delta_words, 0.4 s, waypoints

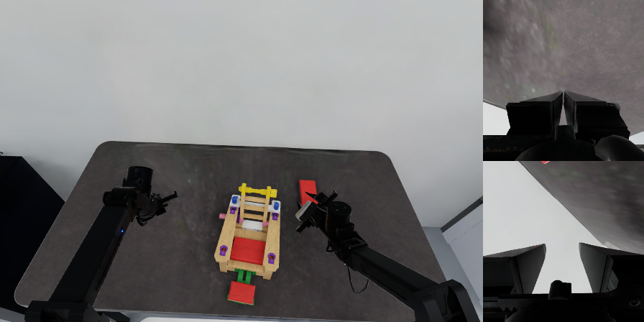R 223 732 468, -32 38 87, -66 56 -49, 40. L -256 712 410, -1 91 42, -91 16 -38, 0. Camera 886, 1 75 66, 100 -2 0

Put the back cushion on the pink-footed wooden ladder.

R right 11 down 13 away 11 tipnear 6 cw 8 tipleft 4 open 1 L left 34 down 13 away 8 tipaway 1 ccw 5
